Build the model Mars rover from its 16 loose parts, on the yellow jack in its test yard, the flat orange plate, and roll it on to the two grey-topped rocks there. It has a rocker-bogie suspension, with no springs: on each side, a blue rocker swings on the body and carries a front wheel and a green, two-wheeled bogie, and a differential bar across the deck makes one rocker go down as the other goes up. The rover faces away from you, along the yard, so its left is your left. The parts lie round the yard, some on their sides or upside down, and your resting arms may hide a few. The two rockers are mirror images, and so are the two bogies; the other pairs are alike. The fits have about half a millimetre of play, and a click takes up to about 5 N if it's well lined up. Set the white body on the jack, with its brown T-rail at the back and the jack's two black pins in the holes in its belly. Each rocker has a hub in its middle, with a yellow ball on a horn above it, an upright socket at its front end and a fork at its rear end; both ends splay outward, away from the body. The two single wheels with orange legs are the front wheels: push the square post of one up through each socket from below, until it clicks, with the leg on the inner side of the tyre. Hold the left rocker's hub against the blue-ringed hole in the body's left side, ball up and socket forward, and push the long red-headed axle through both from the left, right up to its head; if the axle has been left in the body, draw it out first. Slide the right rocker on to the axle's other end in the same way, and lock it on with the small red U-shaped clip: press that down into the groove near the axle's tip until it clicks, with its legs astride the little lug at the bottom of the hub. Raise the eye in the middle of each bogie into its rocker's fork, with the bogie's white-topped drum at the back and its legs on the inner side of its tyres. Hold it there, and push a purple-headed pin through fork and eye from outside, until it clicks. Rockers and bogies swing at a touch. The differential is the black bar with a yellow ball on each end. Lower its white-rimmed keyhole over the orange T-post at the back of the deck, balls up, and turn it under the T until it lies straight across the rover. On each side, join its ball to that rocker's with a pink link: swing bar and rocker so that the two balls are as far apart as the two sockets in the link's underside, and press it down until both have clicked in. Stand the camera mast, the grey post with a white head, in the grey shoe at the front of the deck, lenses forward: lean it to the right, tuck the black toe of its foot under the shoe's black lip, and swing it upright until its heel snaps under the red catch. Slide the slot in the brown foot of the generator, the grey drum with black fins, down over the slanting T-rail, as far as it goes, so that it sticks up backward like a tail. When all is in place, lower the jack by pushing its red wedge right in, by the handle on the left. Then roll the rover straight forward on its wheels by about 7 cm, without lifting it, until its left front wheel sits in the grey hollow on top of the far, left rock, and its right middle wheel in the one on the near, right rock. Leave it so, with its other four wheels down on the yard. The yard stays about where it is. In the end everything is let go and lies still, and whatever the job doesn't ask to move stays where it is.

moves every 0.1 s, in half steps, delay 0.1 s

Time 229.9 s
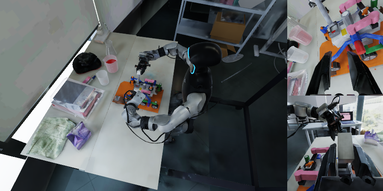C558 R489673400474490404404503526020e547665448 L487684369511544589578551465021e521656313

R498492499
R499496498
hold
hold
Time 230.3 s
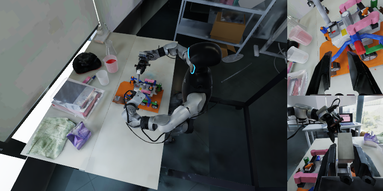C558 R489672399474488404404502526020e547665448 L487684369511544589578551465021e521656313

hold
R501504502498502501490
R501510504495504504490
R501514504495504504490
R499516502
R499514502
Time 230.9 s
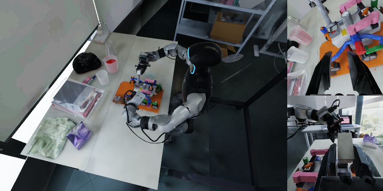C558 R489673400473485405404501527020e547666448 L487684369511544589578551465021e521656313

R501514502
R502516501
R502516501
R502518499
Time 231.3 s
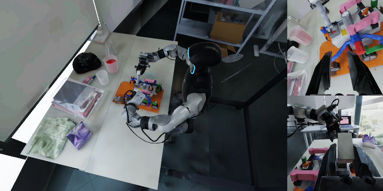C558 R489674400472484405404501528020e547667447 L487684369511544589578551465021e521656313

R502518499
R502520499
R504520501
R504522501
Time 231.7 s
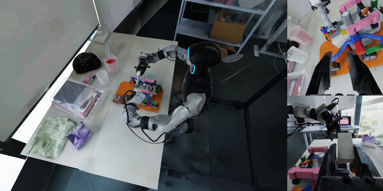C558 R488676400472483405404501528020e546669447 L487684369511544589578551465021e521656313

R502518501
R502514499
R502514499
R504514499
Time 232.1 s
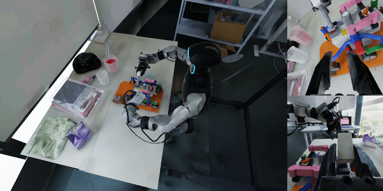C558 R489676400473483405404500527020e546669446 L487684369511544589578551465021e521656313

R504512499
R500500500500500500490
R500500500
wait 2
R499500498510500497490
R498500494519502493490
R498498492524502491490
R497500490524502489490
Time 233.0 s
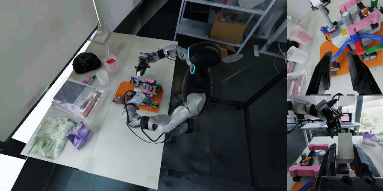C558 R489676400473490404404500528020e547667447 L487684369511544589578551465021e521656313

R498500492523500492490
R498502494523500492490
R501502502519500495490
R502502506515500496490
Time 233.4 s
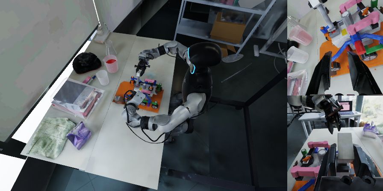C558 R488676399472504404404501528020e547661449 L487684369511544589578551465021e521656313

R502502506510500497490
R501502504
R501502504
R501502504
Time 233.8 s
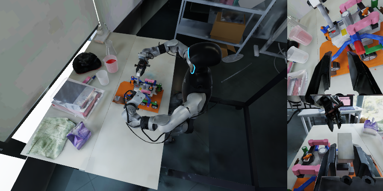C558 R488676399473509404404500528020e547660449 L487684369511544589578551465021e521656313

R501502504
R501502504
R499500504
hold
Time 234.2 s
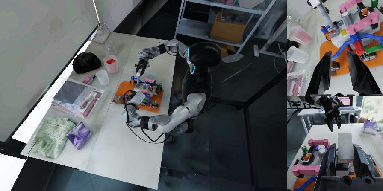C558 R488676399472509404404500528020e547659449 L487684369511544589578551465021e521656313

R500500500
hold
hold
hold
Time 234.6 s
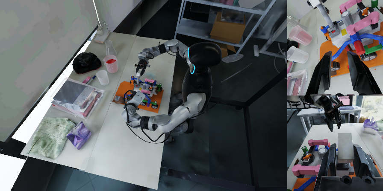C558 R488676399472510405404501528020e547659449 L487684369511544589578551465021e521656313

hold
R498500494510500497490
R497502488521502494490
R499502488521502494490
R499506488521502492490
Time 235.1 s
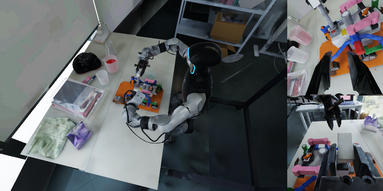C558 R488676397472517406404500528020e547657449 L487684369511544589578551465021e521656313

R497506488521502492490
R496506487524500491490
R498506492517500495490
R497508490517500495490
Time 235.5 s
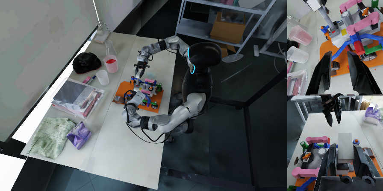C558 R488676395472530409404500529020e546652449 L487684369511544589578551465021e521656313

R496508487517500495490
R496510485521500492490
R498510484521500492490
R498512484521500492490
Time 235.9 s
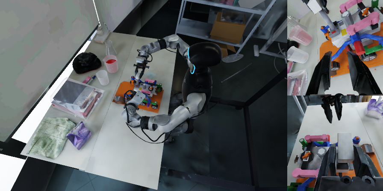C558 R487677394474541413404500529020e545649447 L487684369511544589578551465021e521656313

R498512486519500495490
R499512490511500495490
R500510492
R500508494
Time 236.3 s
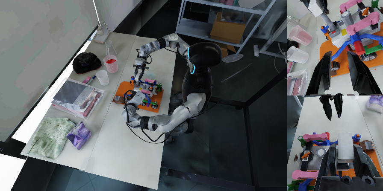C558 R487677392474549417404499529020e543647446 L487684369511544589578551465021e521656313

R500508494
R500508494
R500508494
R503508495
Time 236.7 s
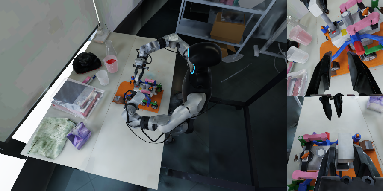C558 R487677392475549417404500529020e543647446 L487684369511544589578551465021e521656313

R503506495
R499504496
R497500497500500500490
R497500497500500500514
R499500496498500501513
R499500496498500501510
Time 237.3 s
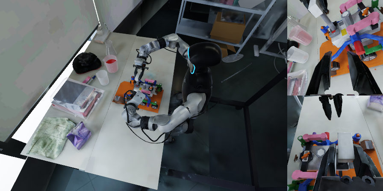C558 R487678392475550417404500529026e543647446 L487684369511544589578551465021e521656313

R498494494
R498494494
R498494494
R508492521
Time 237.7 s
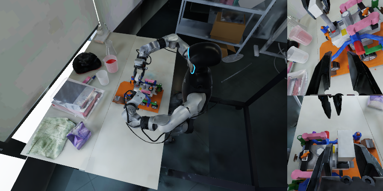C558 R487679392475551417405501530031e543647446 L487684369511544589578551465021e521656313

R516490548
R510494566497504505505
R502500566494508508505
R464520562485530519500
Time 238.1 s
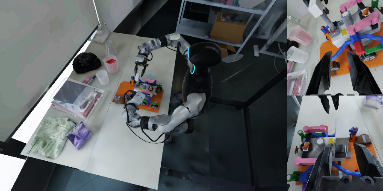C558 R488678401472549418405500532034e547648449 L487684369511544589578551465021e521656313

R429536558475550528500
R416538563470566533500
R419532575471572535500
R438526595474574532500
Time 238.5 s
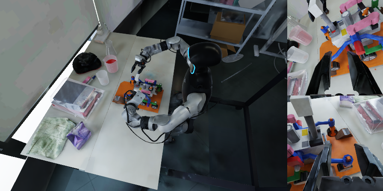C558 R478688413442534426420494560035e550656451 L487684369511544589578551465021e521656313

R452528607477576529500
R473528624480578526500
R490532632484578523500
R512530638487578520500e540552501
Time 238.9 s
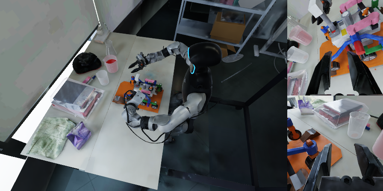C558 R472698432411517458457494590035e555667451 L487684369511544589578551465021e521656313

R529530639489576520500e541552497
R549524636495574518500
R558518629497570518500
R576524620499566513500
